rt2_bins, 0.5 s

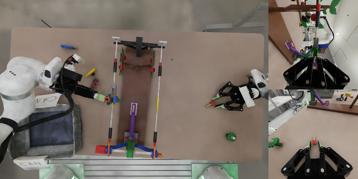R 412 -365 16, -34 77 -53, 91 41 0, 35. L 440 119 208, -35 -93 3, 0 4 100, 10. Camera 455 -8 852, 2 2 -100, -1 -100 -2

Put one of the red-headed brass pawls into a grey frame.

0 127 129 131 128 128 128 254 128 128 128 128 128 128 255
